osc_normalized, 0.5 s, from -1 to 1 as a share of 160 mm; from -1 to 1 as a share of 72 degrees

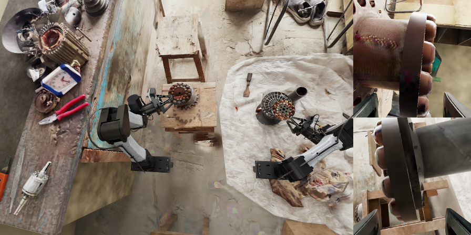R 296 -472 -219, 70 70 -13, -15 -4 -99, 62. L 325 210 80, 44 -88 -15, 11 -11 99, 62. Camera 2 1 945, 25 19 -95, 5 -98 -18

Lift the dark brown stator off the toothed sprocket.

[-0.004, 0.030, -0.002, 0.008, 0.009, -0.006, 1.00, -0.004, -0.027, -0.001, 0.003, -0.005, -0.013, 1.00]
